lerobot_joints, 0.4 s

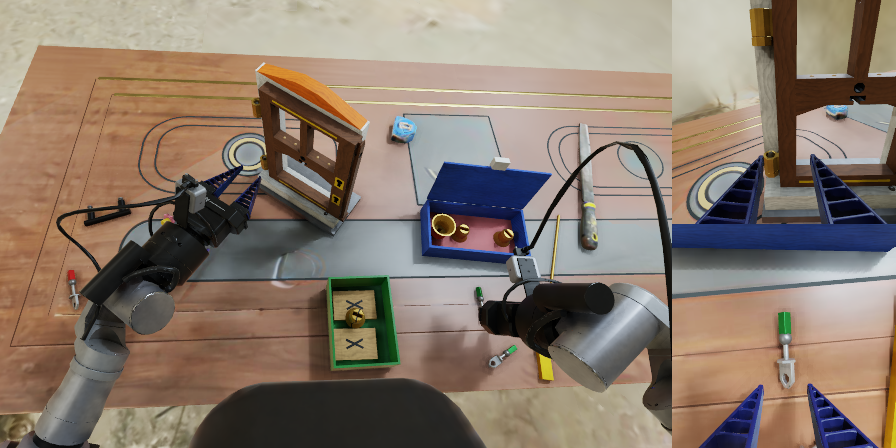R joints 23 -82 -27 -139 -73 77 -47, 270 -376 42, 33 -2 -94, -7 -100 0, 38. L joints -15 29 -12 -110 59 18 118, 523 86 137, 82 -58 3, -58 -82 0, 41. Camera 141 -7 723, 43 -10 -90, -5 -99 9
{"right_j1.pos": 23.2, "right_j2.pos": -82.3, "right_j3.pos": -26.7, "right_j4.pos": -138.8, "right_j5.pos": -72.6, "right_j6.pos": 76.7, "right_j7.pos": -47.5, "right_grip.pos": 37, "left_j1.pos": -14.5, "left_j2.pos": 28.7, "left_j3.pos": -11.5, "left_j4.pos": -110.2, "left_j5.pos": 59.0, "left_j6.pos": 18.5, "left_j7.pos": 117.9, "left_grip.pos": 39}

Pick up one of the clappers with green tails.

{"right_j1.pos": 21.6, "right_j2.pos": -83.0, "right_j3.pos": -21.4, "right_j4.pos": -137.7, "right_j5.pos": -69.6, "right_j6.pos": 74.1, "right_j7.pos": -45.8, "right_grip.pos": 36, "left_j1.pos": -14.5, "left_j2.pos": 28.7, "left_j3.pos": -11.5, "left_j4.pos": -110.2, "left_j5.pos": 59.0, "left_j6.pos": 18.5, "left_j7.pos": 117.9, "left_grip.pos": 40}
